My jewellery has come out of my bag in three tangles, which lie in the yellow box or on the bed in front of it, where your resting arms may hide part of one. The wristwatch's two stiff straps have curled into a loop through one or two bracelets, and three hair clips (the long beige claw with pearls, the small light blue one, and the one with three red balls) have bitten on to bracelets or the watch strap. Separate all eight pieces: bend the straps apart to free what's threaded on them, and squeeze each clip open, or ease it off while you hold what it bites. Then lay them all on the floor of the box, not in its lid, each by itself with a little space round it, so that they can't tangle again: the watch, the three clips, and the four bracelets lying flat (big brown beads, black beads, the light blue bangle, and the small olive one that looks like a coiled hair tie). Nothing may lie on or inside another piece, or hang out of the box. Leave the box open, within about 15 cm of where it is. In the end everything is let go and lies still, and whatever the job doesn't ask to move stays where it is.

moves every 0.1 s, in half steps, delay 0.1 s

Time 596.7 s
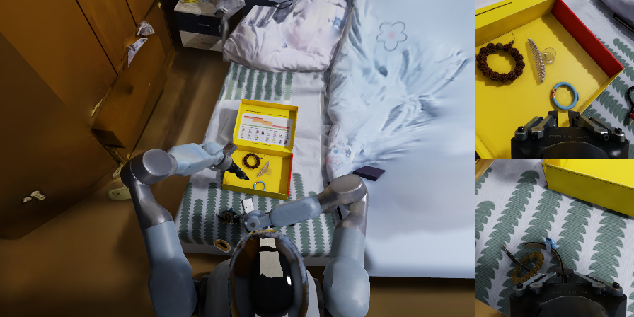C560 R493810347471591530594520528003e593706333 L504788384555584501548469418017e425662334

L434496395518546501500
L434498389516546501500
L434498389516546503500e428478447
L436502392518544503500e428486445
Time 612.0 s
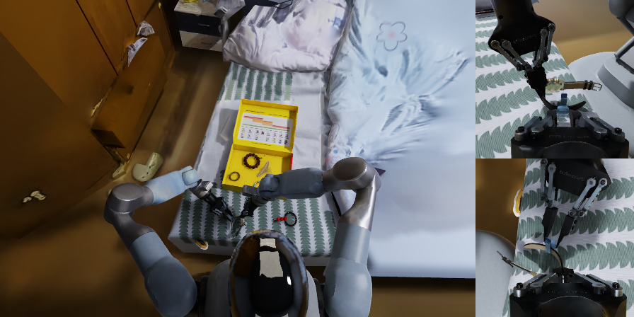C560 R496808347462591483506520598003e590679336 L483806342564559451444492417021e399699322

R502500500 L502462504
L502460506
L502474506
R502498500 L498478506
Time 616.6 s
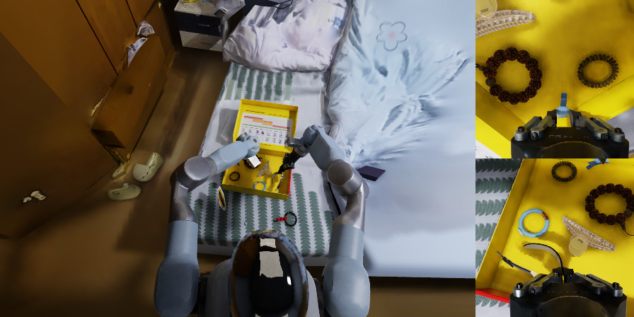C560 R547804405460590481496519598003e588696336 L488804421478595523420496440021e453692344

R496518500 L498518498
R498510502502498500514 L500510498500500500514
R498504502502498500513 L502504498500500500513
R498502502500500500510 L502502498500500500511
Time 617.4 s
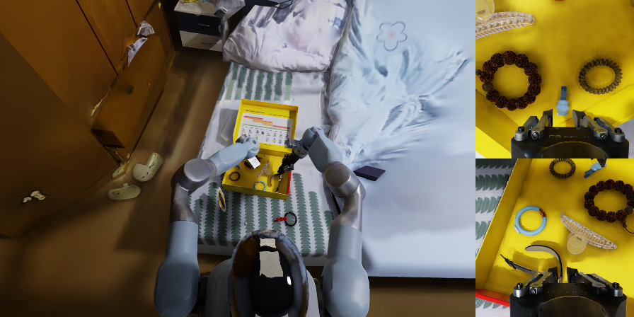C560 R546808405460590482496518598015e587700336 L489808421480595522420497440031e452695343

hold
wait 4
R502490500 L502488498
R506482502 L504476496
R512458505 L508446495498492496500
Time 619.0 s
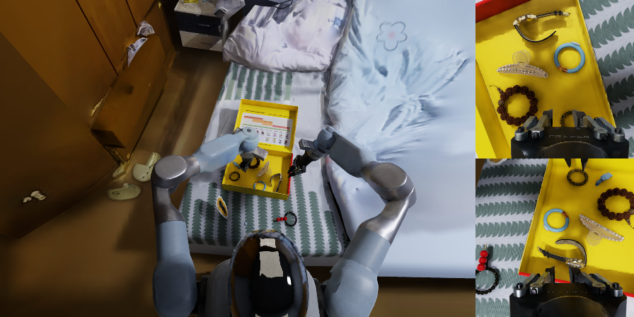C560 R556788390460591487500514599022e613676322 L505787397504600501448503415031e435688341

R495494374 L576500384486476477500
R501498372500498500500 L576500384486478477500
R503500371502500500500e571502409 L576500382484478477500
R503512379e564518413 L574508384484476477500
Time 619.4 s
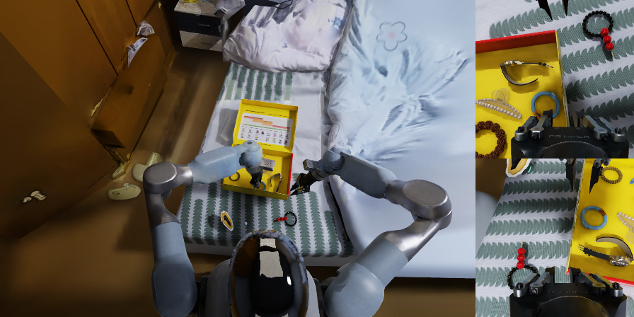C560 R557787369460591489500513599022e627672308 L518787377519598495464502407031e429694339

R500524388500500502500 L558518393489474483500e512420505
R501540410 L547534398487474485500e502480500
R504548423 L538546411489482487500
R506544443500500500500 L533542433489484487500
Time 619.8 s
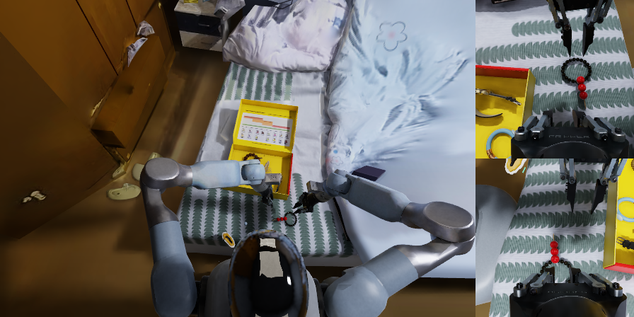C560 R559793347460591490501511599022e638676293 L534791354538592490484496401031e429685340

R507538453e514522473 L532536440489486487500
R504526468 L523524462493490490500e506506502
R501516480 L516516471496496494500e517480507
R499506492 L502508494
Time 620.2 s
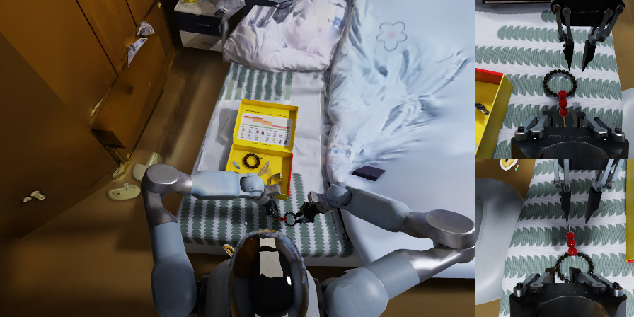C560 R560800340460591490501511599022e640680289 L539797344547588488493490401031e427693339

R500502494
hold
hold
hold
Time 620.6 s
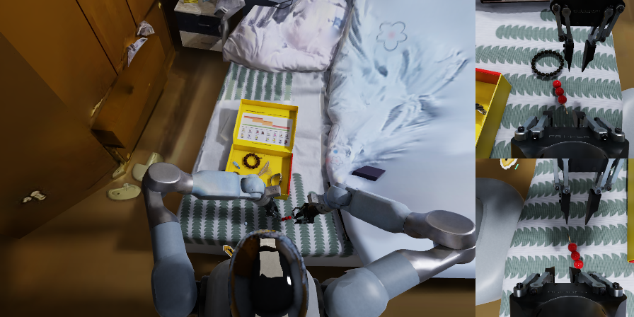C560 R560800339460591491501511599022e641680289 L539798343547588488493491401031e429691339

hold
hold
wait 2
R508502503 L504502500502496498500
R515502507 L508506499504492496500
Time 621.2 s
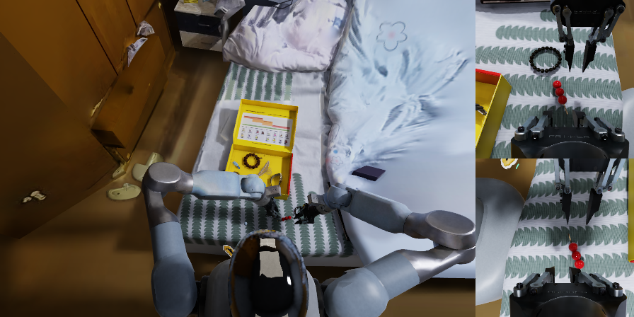C560 R560801339460591490501511599022e641680288 L539798343547588488492491401031e429691339

R531504514500504500500 L513512491506484494500e500502500
R542504521 L519516489507478489500e502504500
R552508526498506498500 L517520485509478491500
R554510528498506498500 L519522483507474489500
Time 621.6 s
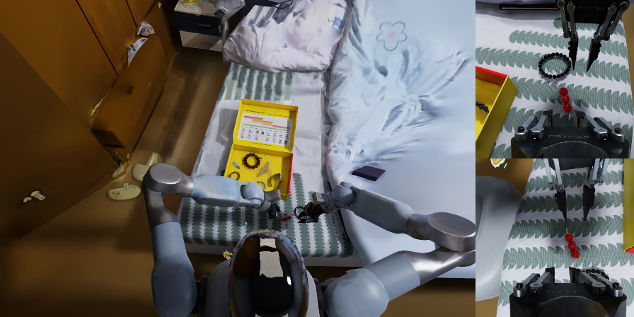C560 R566801341459591490502511599022e641680287 L543800344553585501506498400031e428693339

R544518523 L520520478505478490500
R533526516 L517516481505482492500e514516503
R519522507 L513510487504488494500e519498507
R512514505e500512500 L505508490502494498500
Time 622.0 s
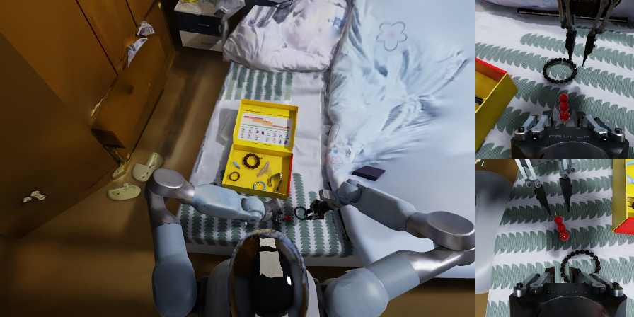C560 R573804345459591491504512599022e641681288 L547803342557581514521502402031e429700338

R506506504e502510498
R502500504 L502502494
R500498504
hold
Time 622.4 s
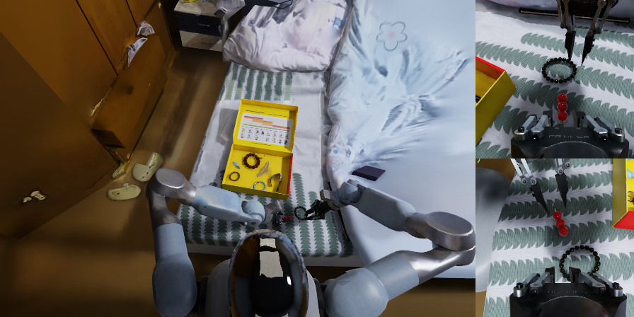C560 R574806345460591491504512599022e641682288 L547804341557580516523503403031e430700339

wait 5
R496510500 L506510504
R490516499 L512520505
R488516497 L512522505
R492512499 L508518505
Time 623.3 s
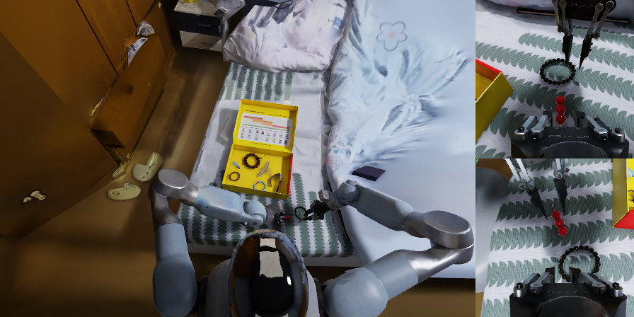C560 R574808345460591491504512599022e641683289 L549806341558580516523502403031e432702339

R494510498 L506516506
R494510500 L504514506
R492512501 L504516506
R492512501 L506516506
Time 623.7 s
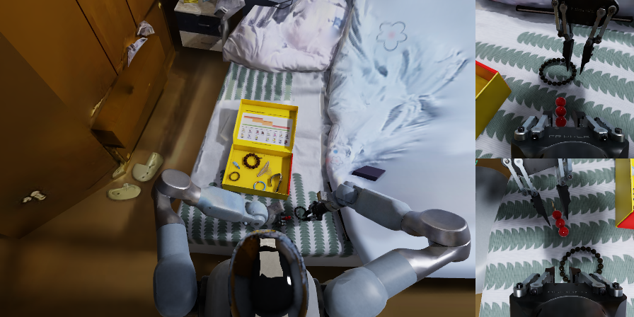C560 R572810345460591491504512599022e640684290 L551809341558580516524502403031e434704339

R494510498 L504514504
R496504500500500500478 L500508504502502500469
R496500500500502500478 L498504502502502500469
R498500502500500500487 L498504502500500502478
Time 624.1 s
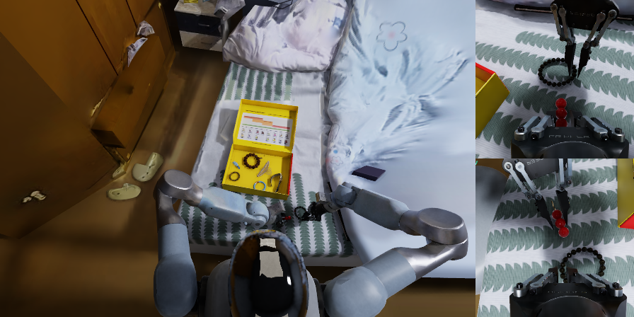C560 R572812345460591491505512599011e639685292 L552811342558580516523503403020e435705339

R498500500500500500493 L498502504500500502484
R498500500500500500493 L498502504500500502484
R498500500500500502493 L496502504500500500484
L496502502
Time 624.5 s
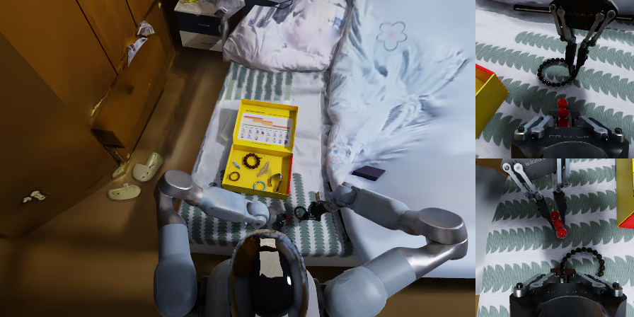C560 R572812345460591491505512599008e639685292 L552811342558580516523503403017e435705340

L496502502
L496502502
L496502502
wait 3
R500476500 L498480500
R500454500 L500456500
R498442504 L508438497
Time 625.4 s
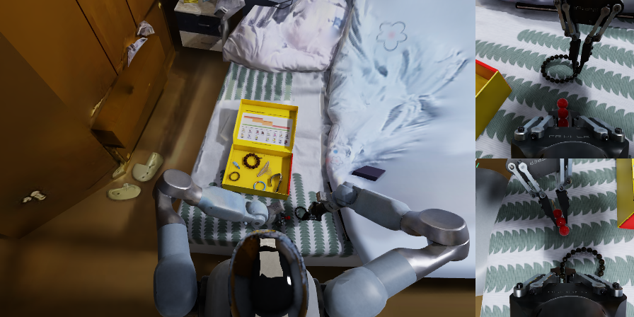C560 R572809344460591490505513599008e640684290 L550809342557581516523503403017e434703340

R496442502 L514430497
R496464502 L510456497
R496486502 L512478497
R498498500 L508492493
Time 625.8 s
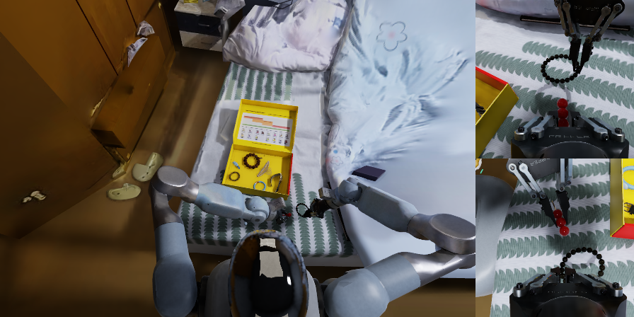C560 R572801345459591491505512599008e642681286 L551801343557581516523503403017e432698340

L508492493
L508492493
L508492495
L508494497
L506496498
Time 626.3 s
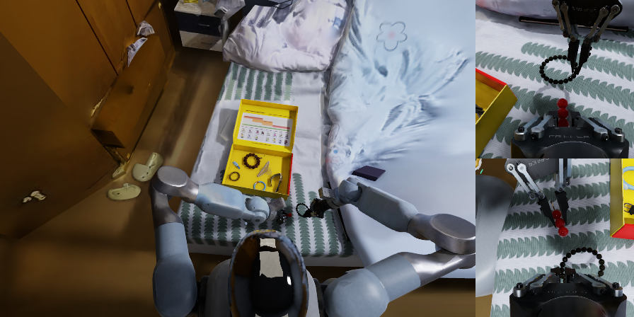C560 R572801345459591491505512599008e642681286 L551800342557580516523503403017e432698340

L504496498
L502498498
hold
hold
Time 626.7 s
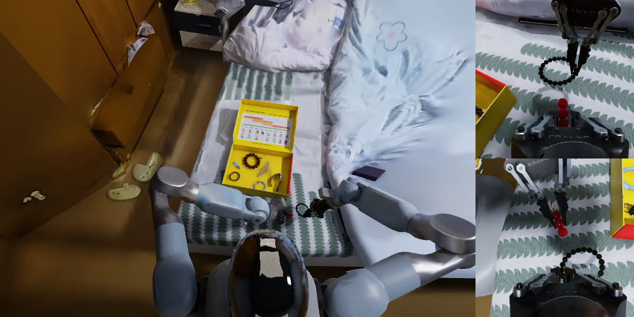C560 R571801345459591491505512599008e642681286 L552800342558580516523503403017e432698340

hold
R497492508500500498493 L494492506500496500490
R495484516 L489484513500494502490
R487466535500504496493 L476468528500486502490
R486454551500508494493 L467456539502482500490
R476442580502506494493 L452450556502474500490e465452493
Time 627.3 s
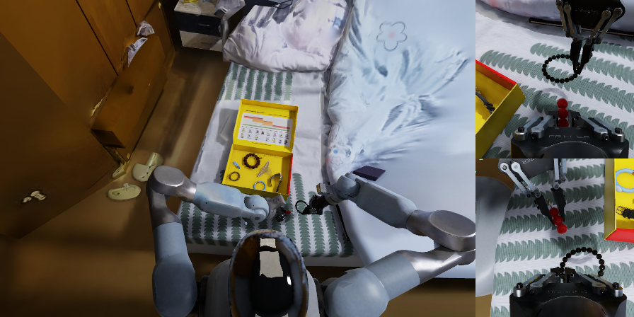C560 R570796349462592490507513599008e640679289 L549795346556581520530503405017e429696339

R475444596501508492493 L439448569500468502490e463444491
R470462614501510492493 L426464586502468504490
R469482621499510492493e442506588 L421484592502466502490
R469498625499510490493e432516591 L417496594500464502490
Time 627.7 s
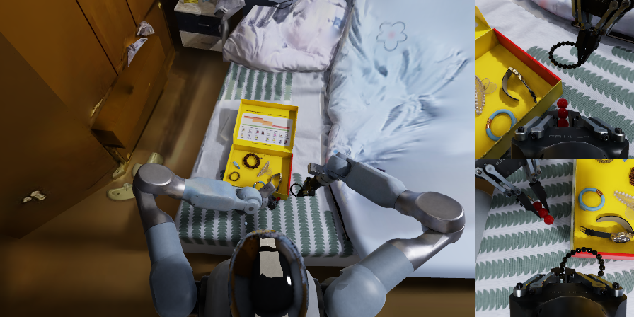C560 R563787368466594492513513598008e632676302 L537787359549581532550504413017e422688337

R467502625499512490493 L415498596500464502490
R469502625499512490493 L415498598502466502490
R473500624499512490493 L415500596502466502490
R475502620499512492493 L421500592502466502490
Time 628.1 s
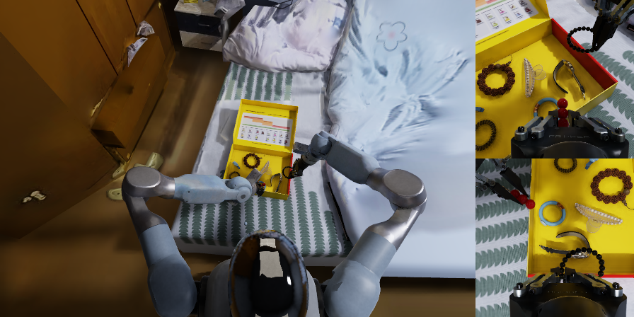C560 R556787392473596492520513597008e615678321 L521787377539582542569504428017e414688333

R476504616499512492493 L426500586502468502490
R485530593499512492493 L439524569500468502490
R489552575501512490493 L448546554500466502490
R503570536499512492493 L472566526498472502490
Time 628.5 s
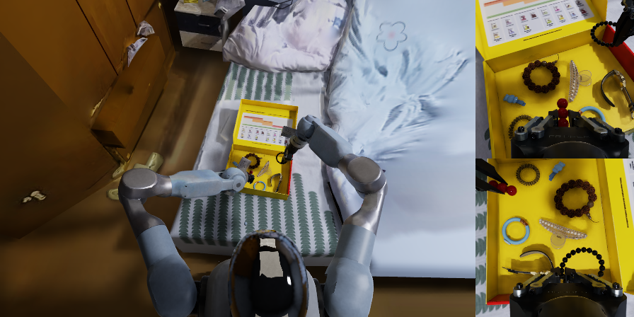C560 R549790412478597494527512595008e596684333 L508789393527581551584506446017e413690332

R507572514500510494493 L489570509498476500490
R510566503498508494493 L496564500500480500490
R502558500498504496493 L496558498500484502490
R502546500 L496548498498492502490
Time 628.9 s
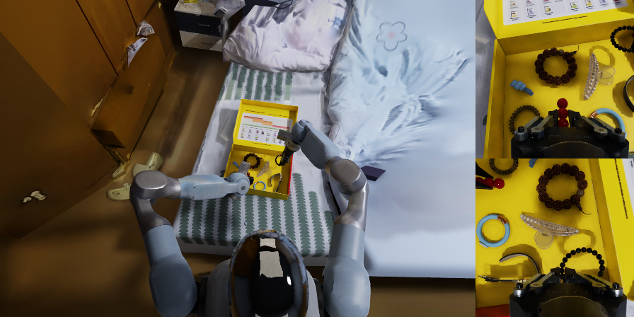C560 R549803415482598494533512594008e588694336 L506801396518581555592506460017e418698334

R508538501 L496540498e506534496
R506526502 L492526501e500528494
R504518500 L496520496
R504510500500502498514 L494510500500498500514
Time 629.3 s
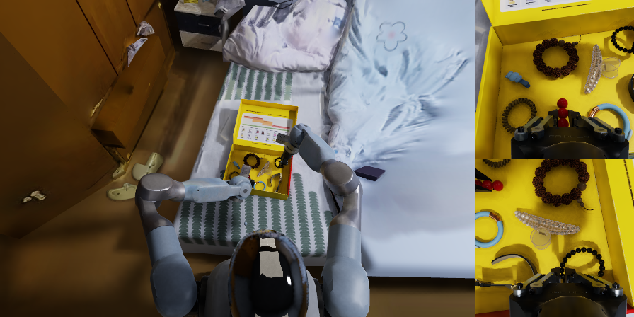C560 R549809415483598494533512593008e585698337 L507807395517582555592507462017e420703334

R502506500500502498513 L494506502500498500513
R500502500500500500510 L496504502500498500511
R502502498 L496502502500498500505
R504502498 L496502500
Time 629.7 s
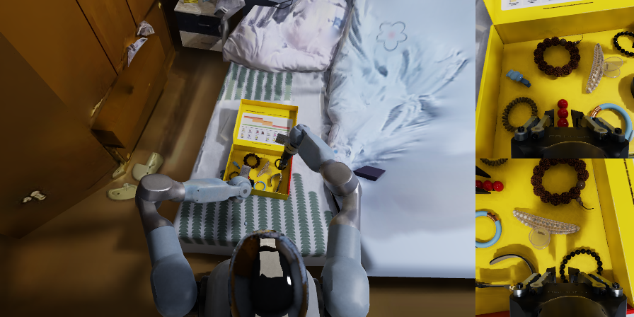C560 R549810416483598494534512593019e584699337 L506808396517582555593507463027e420704334

R504502500 L496504500
L496504500
hold
hold
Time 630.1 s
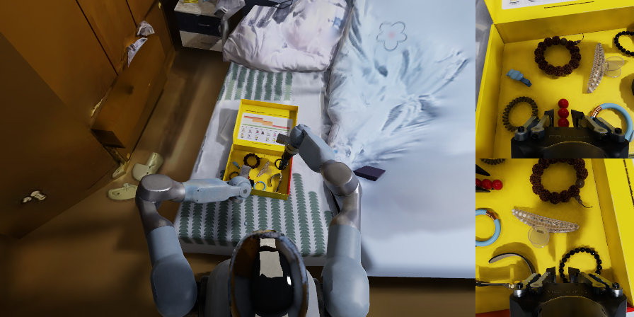C560 R550810416483598494534511593020e585699337 L506808396516582555593507463027e420704334

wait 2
R500490498 L498488496
R502480500 L497476492
R506454502 L495448482
R510434503 L492428477
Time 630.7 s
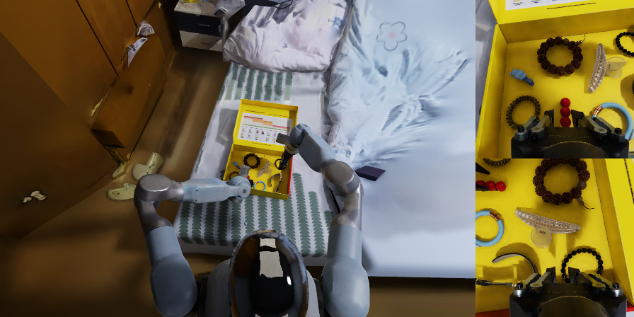C560 R550809415483598494534512593020e585698337 L505807395516582555593507464027e419703334

R523420484 L458418471
R535414463 L425420467e406464445
R539420453 L410430471e403472433
R529428456 L426436469
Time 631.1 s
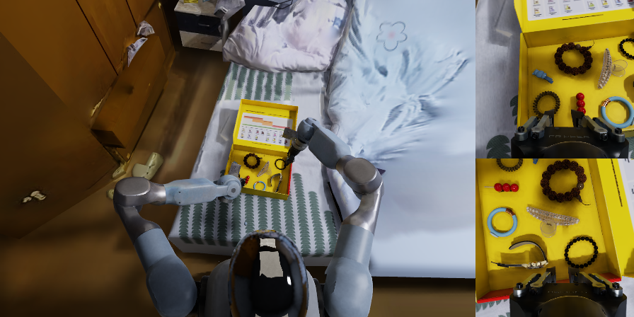C560 R556793411483598494535512593020e597685333 L493791389515582555593507464027e404695326

R521442462 L442444476
R520452470 L453452481
R514466479 L469466486
R511476485e505462490 L479476489
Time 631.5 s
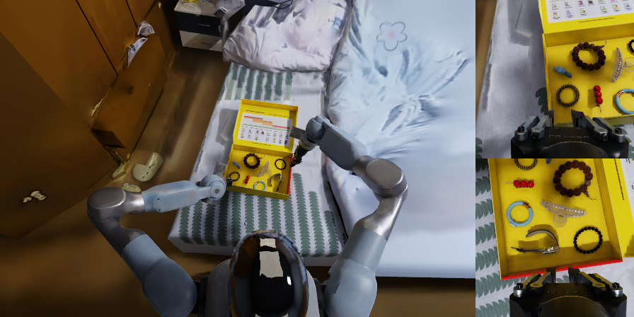C560 R561782404483598494534512593020e607676327 L480782385516582555593507464027e392690315

R506488494e498470496 L495488492
R508494501 L500494498
L504498500
L504498500
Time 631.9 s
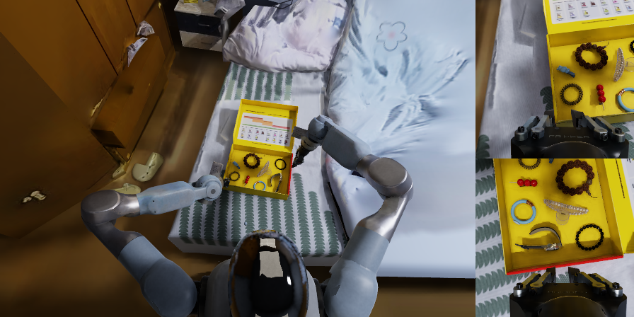C560 R562780402483598494534512593020e608672326 L478780384516582555593507464027e389689313

L504496500
L504496500
hold
hold
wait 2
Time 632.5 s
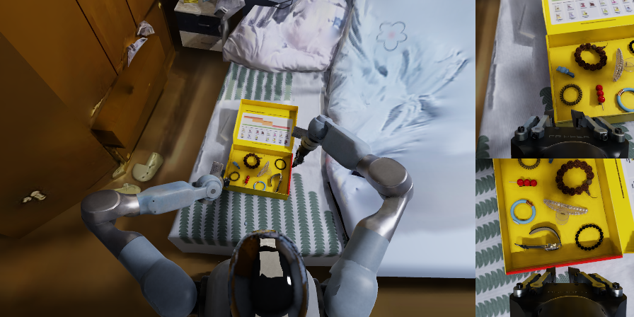C560 R562780403483598494534512593020e608672326 L478780384516582555593507463027e389689313

hold
hold
hold
hold
